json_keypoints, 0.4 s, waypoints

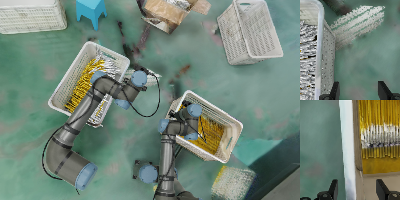R 385 -396 300, 0 0 -100, -38 -92 0, 60. L 521 -73 421, 22 -4 -97, -23 -97 -1, 59. Camera 142 21 1503, 27 -18 -95, 13 -97 22
{"right": {"points": [386.0, -396.6, 420.0, 400.7, -359.5, 300.0, 370.3, -433.1, 300.0]}, "left": {"points": [494.4, -67.6, 538.2, 512.1, -111.3, 420.9, 530.0, -34.1, 421.6]}}

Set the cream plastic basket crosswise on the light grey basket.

{"right": {"points": [382.2, -419.9, 475.0, 397.9, -383.1, 355.2, 367.3, -456.0, 354.9]}, "left": {"points": [486.4, -114.0, 528.6, 502.1, -158.5, 411.3, 522.8, -81.6, 411.9]}}
